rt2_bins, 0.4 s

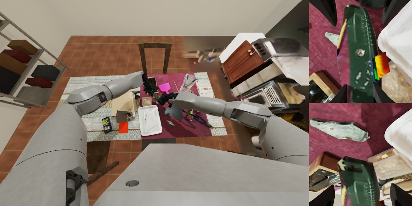R 518 12 122, 31 40 -86, -79 61 1, 62. L 571 85 143, -28 -38 -88, -80 60 0, 27. Base. Head 0 68. Camera 163 62 904, 38 1 -93, 0 -100 0

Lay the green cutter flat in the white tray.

0 123 104 144 128 130 114 78 142 154 143 123 122 150 255 128 128 128 128 128
